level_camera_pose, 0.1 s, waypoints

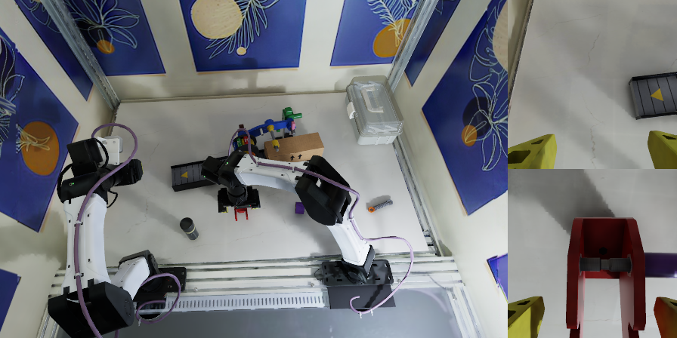R -74 880 401, -1 100 0, 99 1 12, 74. L -397 714 455, -8 73 68, 99 0 11, 60. Camera 941, -3 85 53, 100 3 0
R482720350499600500599501512074 L401678364492573568599500511060

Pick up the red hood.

R482722350500600499599500513074 L401678364493573568599499511060
